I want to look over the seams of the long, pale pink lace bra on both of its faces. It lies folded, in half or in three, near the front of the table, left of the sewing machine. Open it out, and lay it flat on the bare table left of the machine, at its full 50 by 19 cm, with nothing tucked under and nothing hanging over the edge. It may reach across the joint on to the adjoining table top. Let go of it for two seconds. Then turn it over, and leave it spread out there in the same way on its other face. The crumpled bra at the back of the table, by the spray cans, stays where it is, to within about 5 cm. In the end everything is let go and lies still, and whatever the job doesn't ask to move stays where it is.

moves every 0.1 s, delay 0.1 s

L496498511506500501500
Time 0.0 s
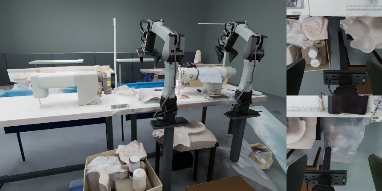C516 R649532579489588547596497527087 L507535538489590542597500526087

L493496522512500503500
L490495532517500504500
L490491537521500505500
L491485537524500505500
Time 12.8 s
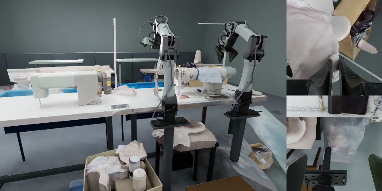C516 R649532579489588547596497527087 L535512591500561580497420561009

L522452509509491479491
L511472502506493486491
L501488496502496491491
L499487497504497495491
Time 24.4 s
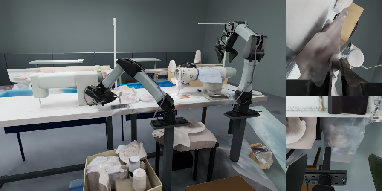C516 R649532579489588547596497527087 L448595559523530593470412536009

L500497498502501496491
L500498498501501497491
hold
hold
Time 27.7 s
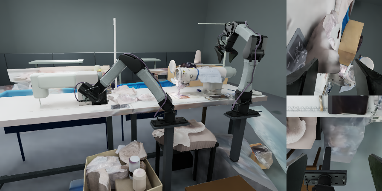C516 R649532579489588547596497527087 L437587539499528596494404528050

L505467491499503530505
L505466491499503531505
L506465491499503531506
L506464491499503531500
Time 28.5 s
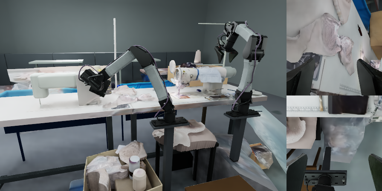C516 R649532579489588547596497527087 L439572535494526596545414526060

L541445504491506527507
L548443508489506527505
L554446512487506525507
L553449511486505523500
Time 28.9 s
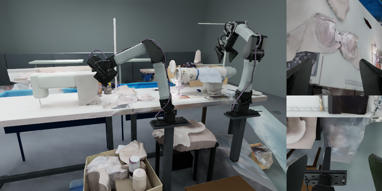C516 R649532579489588547596497527087 L449555536493530595567430527068

L550451509485504522507
L548449507485504523500
L548447506486504524507
L549446505486503524500
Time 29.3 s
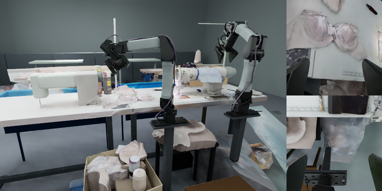C516 R649532579489588547596497527087 L465541541494541591581449528076

L549446504486502524507
L548447502486502524500
L547448500486501524506
L545449498486500524500
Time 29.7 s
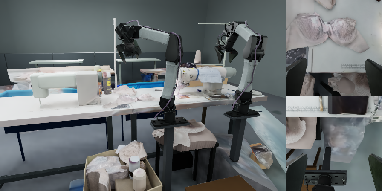C516 R649532579489588547596497527087 L481524546493550586593471525083

L529466493490498518500
L512484489493495512500
L496502488495493505500
L495501491497494504500
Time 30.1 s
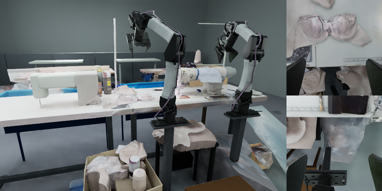C516 R649532579489588547596497527087 L491513547489556582597487522086

L495496495500496505500
L496495497501497505500
L497494497502497505500
L498493498502498504500
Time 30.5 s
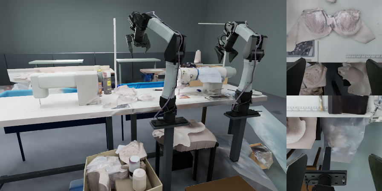C516 R649532579489588547596497527087 L490515546486558580596489526086

L499492499503499504500
L499492501503500503500
L499494502503500502500
L499497502
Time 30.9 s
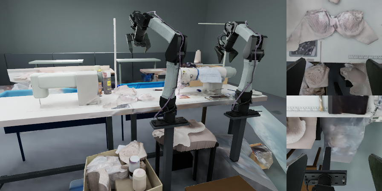C516 R649532579489588547596497527087 L490513545483557580596491527086

hold
hold
hold
hold
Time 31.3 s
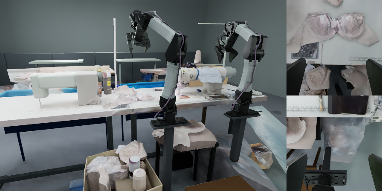C516 R649532579489588547596497527087 L490513545482556581596492527086

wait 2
L508512506501499500500
L515524513503498501500
L520531518504497502500
L510515516506496504500
L503509518508494506494
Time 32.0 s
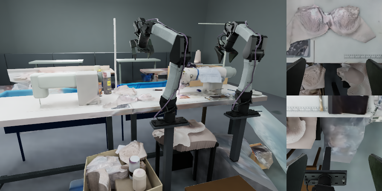C516 R649532579489588547596497527087 L497524548485558580596491525086

L503513521508493506494
L511524523507493505500
L505514518507493504500
L502511518508492505500
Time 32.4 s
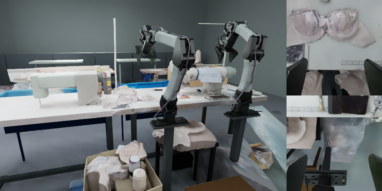C516 R649532579489588547596497527087 L503533552483555582596493525080

L503511520510491505500
L511520522509493505500
L506512518508493504500
L502509519509492504493
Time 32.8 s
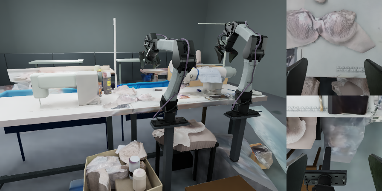C516 R649532579489588547596497527087 L508542557479551583596495527080

L504510521510491505493
L510519522510492504495
L506512518508492503500
L503509518510491504500
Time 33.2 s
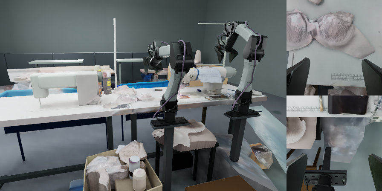C516 R649532579489588547596497527087 L513552562476548584596496529074

L505510522511491504500
L511522524510492504500
L506516519507492503500
L504516520508492503493
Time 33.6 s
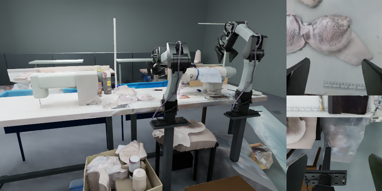C516 R649532579489588547596497527087 L518559566472542586595498532074

L505515522509491503493
L511524524509492503500
L507519519507493502500
L506517519508492502500
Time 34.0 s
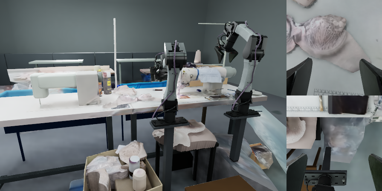C516 R649532579489588547596497527087 L522568571468539587594500534067

L508514521510491502500
L514523524510492502500
L509520517508493502500
L507518517509492502493
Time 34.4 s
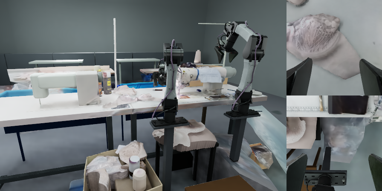C516 R649532579489588547596497527087 L527577577465535587593501537067

L508515520511492502493
L513521522510492502495
L509519516508493501500
L507513513508493501500
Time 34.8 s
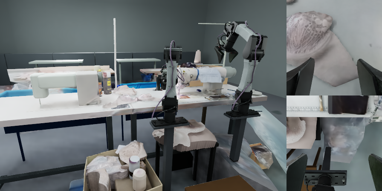C516 R649532579489588547596497527087 L532586582462530588592502539060

L505508513509493501500
L506511512507494501500
L506511511505494501500
L504506511506495500500
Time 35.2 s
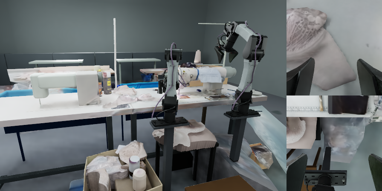C516 R649532579489588547596497527087 L535592584459525588591502542060

L504502512506495500500
L504501512506496500500
L504501512505496500500
L504502511504496500500
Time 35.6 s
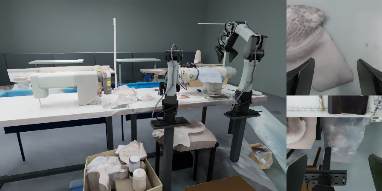C516 R649532579489588547596497527087 L536594585457523587590502544060

L504504511504496500500
L504503510503497500500
L502502508503497500500
L501499507502497500500
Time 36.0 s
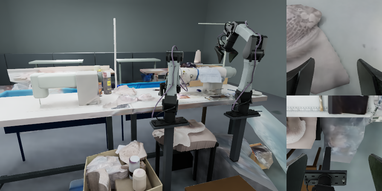C516 R649532579489588547596497527087 L537595587457521588590501544060

L501499506502497500500
L501500506501497500500
L501501506501497500500
L501501505
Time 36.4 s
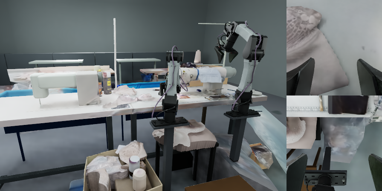C516 R649532579489588547596497527087 L537595588456520587589500545060

L500503501
L500502500
hold
hold
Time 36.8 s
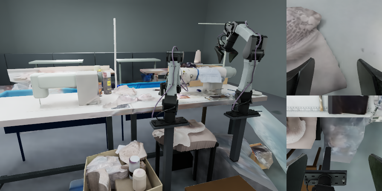C516 R649532579489588547596497527087 L537595588454520587588500547060

hold
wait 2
L504508501
L508516503
L507514502
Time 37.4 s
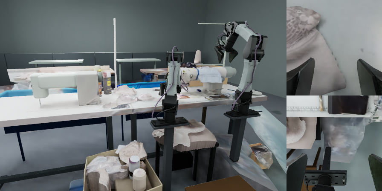C516 R649532579489588547596497527087 L538596589454520586588500547060

L504513501
L501508502503499499500
L500509502503499499500
L500506501
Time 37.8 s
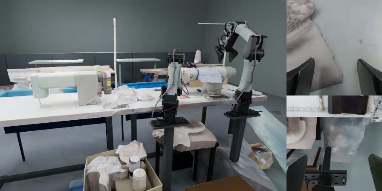C516 R649532579489588547596497527087 L539602589454521586589502547060

L500503501503500500500
L500502502503500499500
L500506501
L500508500
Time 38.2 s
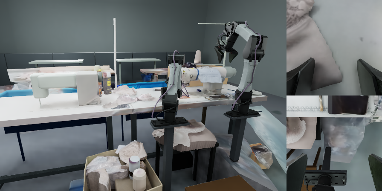C516 R649532579489588547596497527087 L539604589454520586588500547060

L500511499
L500513498
L500513497497501501500
L500513496496502501500
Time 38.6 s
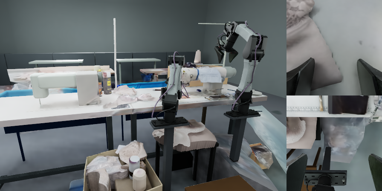C516 R649532579489588547596497527087 L539604590453517587588497548060

L500513496495502501460
L501513495495502502460
L501513495495502502460
L500514495494502502478
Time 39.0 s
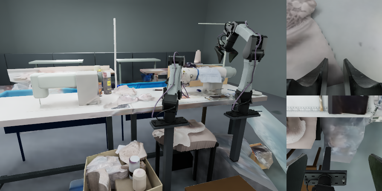C516 R649532579489588547596497527087 L539604591452515587587496549019

L500513495494502502484
L500513495494502502490
L500512495494502502491
L500511495495502501491
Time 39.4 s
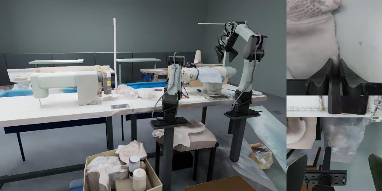C516 R649532579489588547596497527087 L539604591452516587587496549009

L500511495495502501491
L500510496495502501491
L500510496495502501491
L500510496495502501491
L500509496496502501491
L500509496495502501491
L501510496495502501491
L501510496495502501491
L501510496495502501491
L501495494495503495491
L501480491494503488491
L502477491494503486491
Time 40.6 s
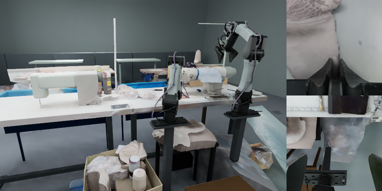C516 R649532579489588547596497527087 L539604590454518587588496548009

L502466492497502482491
L501456495500500479491
L500453498503499480491
L500444499506498479491
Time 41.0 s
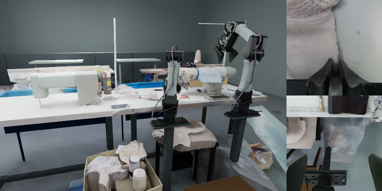C516 R649532579489588547596497527087 L540600586461535585589490545009

L501440501507498477491
L501440505508498480491
R489505496505497497492 L502429510511497479492
R479511492510495495492 L502425511511497478491
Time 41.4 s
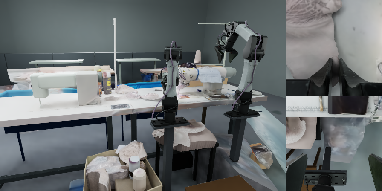C516 R649533579489588547596497527086 L541592582468546583586477546009

R476511491512494494495 L501429510511497479492
R477504495517495494492 L500423509514496479492
R478502502520497494492 L501421508515495479492
R478505502518498494494 L500421509515495480492
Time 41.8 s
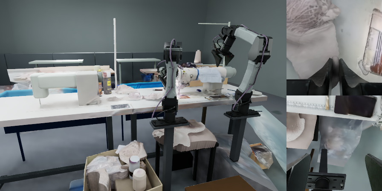C516 R640538573489585551592490538075 L541582581475553581580464548009

R478505503519498494491 L499415510517494480492
R488499507516502496492 L499427510517495485492
R486500506517501496495 L499425508517495484492
R485499506517501496500 L498424508517495484492
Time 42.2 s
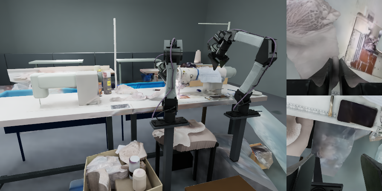C516 R633542570490580560588479543065 L542572581481555581572451550009

R488499504514501497492 L496427510518495487492
R486499503515501498492 L496418510519494486492
R492496506513503499494 L497428509518495489492
R485501501515500498500 L497420509519494486492
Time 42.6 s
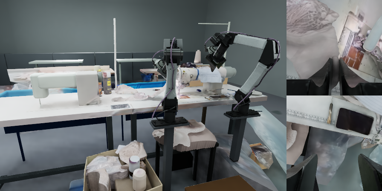C516 R628545569491574567584470545058 L542565581485557581564444552009

R491497504512502499500 L496428508519495490492
R488499502513501499500 L496423507519495488492
R484499501516501498492 L496414506520494486492
R487500501514501499492 L495419507520495488492
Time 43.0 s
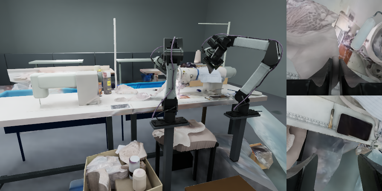C516 R623547567491569572581463546056 L543559582489558580557437553009

R493496503510503501495 L495428506520495492492
R492495505513503501500 L496427504519495490491
R486498501515501499500 L496421504519495487492
R488500500512500499492 L495421506520495489492
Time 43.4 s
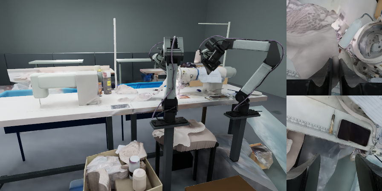C516 R619549566490564577577456546050 L543552582492558581549432554009

R485500500514500499492 L496416506520494488492
R482500500516500499494 L498415504519493486491
R484501499514500499500 L497421505519494488492
R485500500514500499500 L496423505519493488491
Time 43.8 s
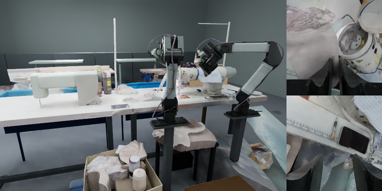C516 R613553563488557581572448547042 L543539583495554584539424552009

R483501501515501498492 L497427505517493487491
R476506496517498496492 L497417506518492484491
R482504499513499497495 L496425506518492488491
R484502500514500497500 L496428505517492487491
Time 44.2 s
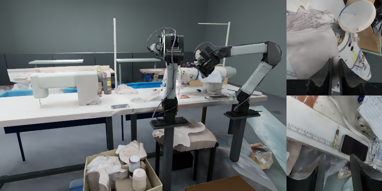C516 R606555561485549586567441545034 L544528584497551586528418550009

R481501501516499497492 L497428504516492486491
R474507496517497494492 L498418505518491484491
R482505498514498495494 L497426503518493488491
R482502499514499497500 L497427500518493488491
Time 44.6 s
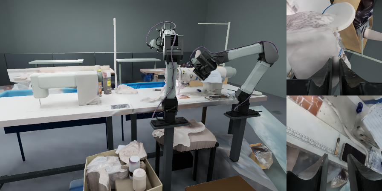C516 R600559559482540590561433542027 L545517586498549587515414549009

R478504501514498497494 L498426500517492486491
R468512501515496495494 L498418502518491484492
R476510501512497496500 L498427500517493487492
R475508501512497497500 L497428497517493487491
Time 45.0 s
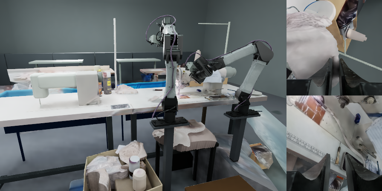C516 R592564558479533592555426539021 L545506588499546589502411546009

R471505502512496499494 L498427496516493486491
R463513501513495497494 L499419498517492484492
R462518501513494495500 L499416497518491483491
R461516500513493496494 L499433493516493487491
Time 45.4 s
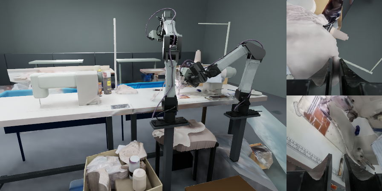C516 R583570559474527593547420536016 L545494590499542591488410541009

R461512500513493497494 L499451490513495491491
R461511500513493498500 L498464488511496495491
R460512499512493498500 L497463490512497497491
R458511499512492498500 L498459491514497498491
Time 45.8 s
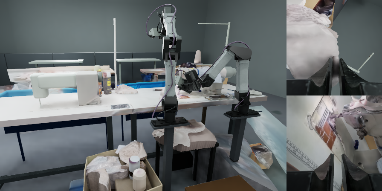C516 R571579559469520593537412531011 L546490590499542591480411541009

R457507498511492500500 L498457492515497499491
R464498498509493503500 L498460493515497499491
R469497497508493503489 L497467495512498500491
R472497496507493503489 L496472496511498500491
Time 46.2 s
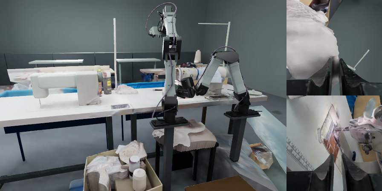C516 R562586560464514592529408526007 L546486590500538592478410537009

R473501496506494502500 L496476495509498500492
R476503495505494501500 L496482496507498500492
R479501495504495501500 L497490497504498501492
R481500495504495502500 L498497500
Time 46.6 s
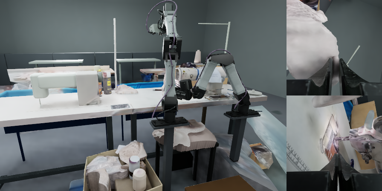C516 R556587560460510591527406522000 L546479588498530595478407529009

R483501496503496502500 L499504502
R484502495503496501500 L500507503
R484503495503496501500 L501507503
R485503495503496501500 L501506503
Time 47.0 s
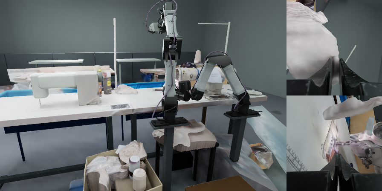C516 R553588560458509590525406521000 L545478588497529596478406527009

R487502495502496501500 L501506503
R490500495502497502500 L501506502
R491498495501497503500 L501506502
R492499495501497503500 L501506503
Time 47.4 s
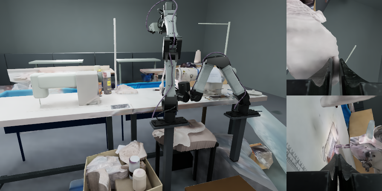C516 R552589560457508590524405520000 L545478588497529596478406527009

R492500495501498502500 L501506502
R493500495501498502500 L501506502
R494500496 L500506502
R497500498 L500505502
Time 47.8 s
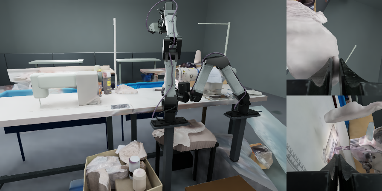C516 R550589559456507589525405519000 L545478588497529596478406527009

R498499500 L500504502
L500503501
L500503501
L500503501
